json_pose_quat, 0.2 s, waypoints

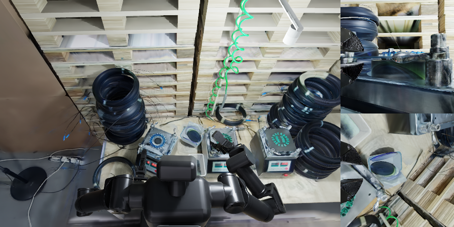R 402 -260 333, 62 27 -74, 66 -69 30, 23. L 360 193 266, 100 -8 -1, -1 0 -100, 18. Camera -197 29 1518, 57 -1 -82, -1 -100 0
{"right": {"position": [0.402, -0.260, 0.333], "rotation": [0.009, 0.845, 0.394, 0.362], "gripper": 0.023}, "left": {"position": [0.360, 0.193, 0.266], "rotation": [0.478, -0.480, 0.523, -0.517], "gripper": 0.018}}

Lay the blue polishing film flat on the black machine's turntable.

{"right": {"position": [0.406, -0.245, 0.329], "rotation": [0.018, 0.840, 0.411, 0.354], "gripper": 0.022}, "left": {"position": [0.359, 0.193, 0.266], "gripper": 0.017}}
